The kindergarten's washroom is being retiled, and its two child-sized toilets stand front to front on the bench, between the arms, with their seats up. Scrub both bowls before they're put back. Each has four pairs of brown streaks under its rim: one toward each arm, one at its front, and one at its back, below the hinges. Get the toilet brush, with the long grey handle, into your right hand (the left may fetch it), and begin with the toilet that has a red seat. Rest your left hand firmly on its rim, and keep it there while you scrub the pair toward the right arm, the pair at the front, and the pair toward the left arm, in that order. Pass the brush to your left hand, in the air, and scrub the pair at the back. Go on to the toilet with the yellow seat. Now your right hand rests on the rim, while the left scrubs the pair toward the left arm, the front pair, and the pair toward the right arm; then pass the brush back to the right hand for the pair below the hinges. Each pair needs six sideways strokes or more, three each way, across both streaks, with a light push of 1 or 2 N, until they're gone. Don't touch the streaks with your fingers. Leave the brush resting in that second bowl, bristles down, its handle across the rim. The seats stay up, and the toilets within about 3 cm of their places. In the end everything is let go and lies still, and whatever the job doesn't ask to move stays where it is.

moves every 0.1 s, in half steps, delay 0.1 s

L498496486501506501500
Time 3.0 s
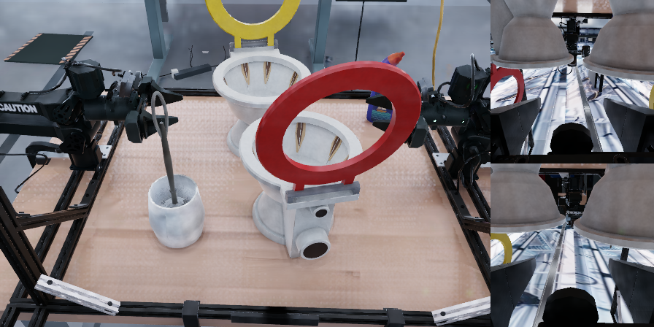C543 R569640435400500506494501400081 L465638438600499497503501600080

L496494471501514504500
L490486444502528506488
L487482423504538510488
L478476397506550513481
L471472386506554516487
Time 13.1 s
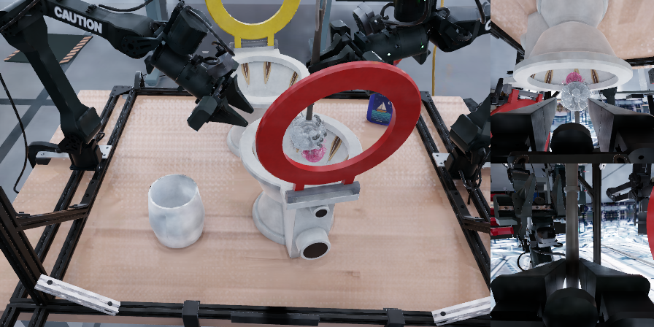C543 R527598408403518482517494402013 L502631414578558478528499596039

L500556500
L500540500
L500530500
L499524501
L497524500
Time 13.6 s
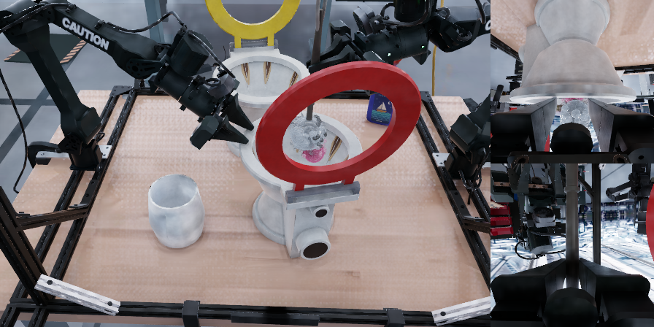C543 R527598408403518482517494402013 L503638413580555477528499596039

L496522501
L496520501
L497518503
L496518501
L496518501
L496518501
L497518503
L496518501
L496516501
R510522520 L496518501
R519548539 L497518503
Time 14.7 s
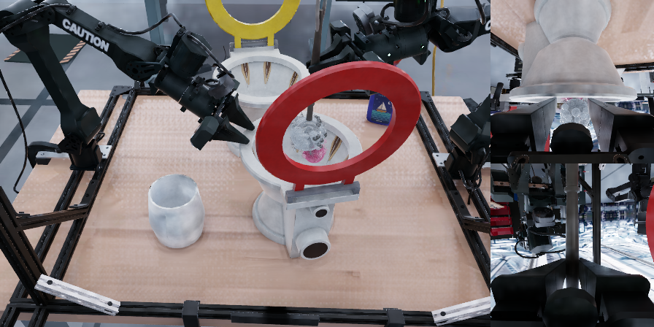C543 R528599409403518482517494402013 L503638413581554477528500596039

R531556544 L496518501
R540554542 L496518501
R534534529502500496490 L496518501
R523516520503500492490 L497518503
R523502487502498493490 L497518503
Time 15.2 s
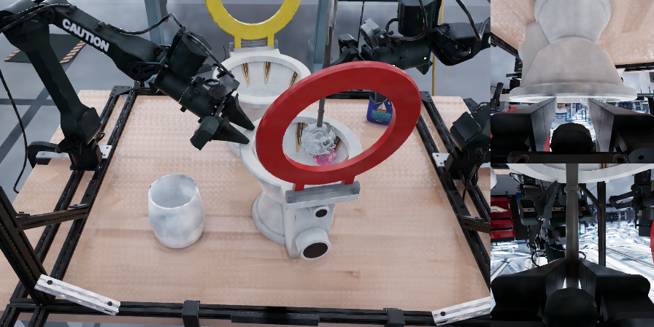C543 R535609418404520482517494402013 L503638413581554477528500596039

R529500463 L496516501
R525502443500500497490 L496518501
R516504437500500494490 L497518503
R501502438 L497516503
R489502440499500496490 L496518501
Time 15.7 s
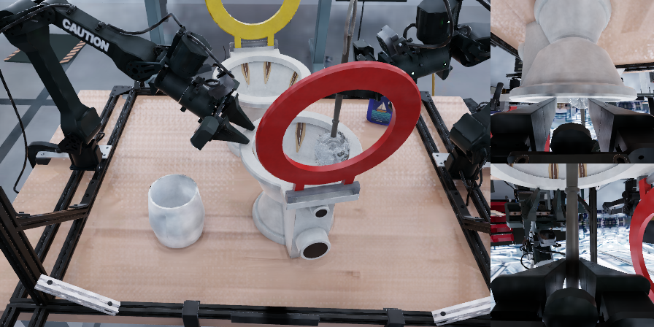C543 R540609406405524482517495402013 L503638413581554477528500596039

R496502487500500494490 L496516501
R508500536 L496518501
R505502563 L497518503
R495502563502498496490 L497518503
R481502560 L496518501
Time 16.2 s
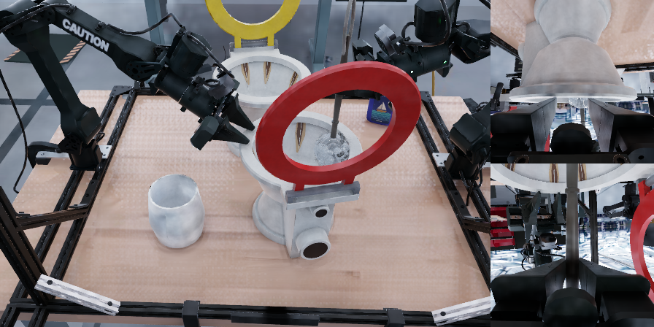C543 R539609412405526482517493402013 L503638413581554477528500596039

R472502552502500496490 L496518501
R492502509502500496490 L496518501
R520500469 L497518503
R525502441500500494490 L497518503
R516502437 L497516503
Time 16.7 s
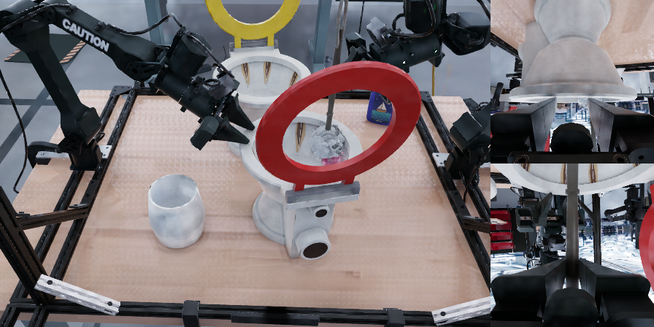C543 R540609412406529481518494402013 L503638413581554477528500596039

R501502438 L496518501
R489502440499500496490 L496518501
R496502487500500494490 L497516503
R509500535 L496518501
R505502563502498496490 L496518501
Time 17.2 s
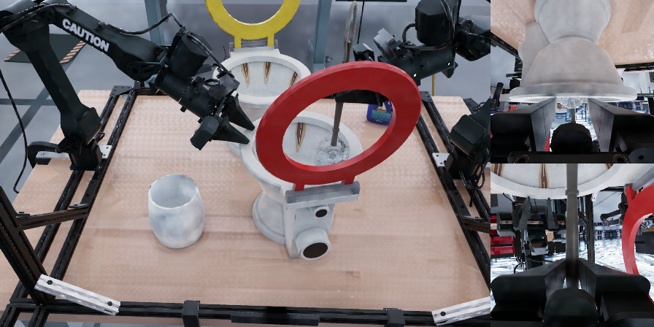C543 R540609405407533482516493402013 L503638413581554477528500596039

R495502563 L496518501
R481502560502500496490 L496518501
R473502554502500496490 L496518501
R495500510502500496490 L496518501
R520500466502498496490 L496518501
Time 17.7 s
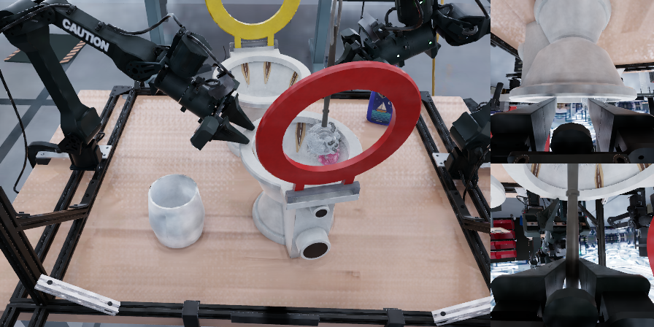C543 R537609417408536481518493402013 L503638413581554477528500596039

R523504442 L496518501
R515502439499500496490 L496518501
R501504438 L496518501
R489500440499500496490 L496518501
R496502490500500494490 L496518501
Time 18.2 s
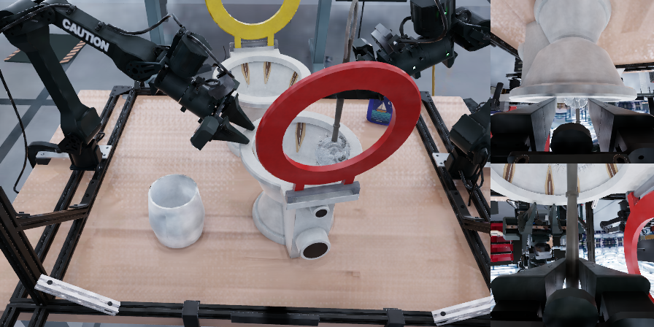C543 R539610402410539482518494402013 L503638413581554477528500596039

R508500536 L496518501
R505502563502500496490 L496518501
R495502563 L496518501
R482500558502500496490 L496518501
R473502554503500495490 L496518501
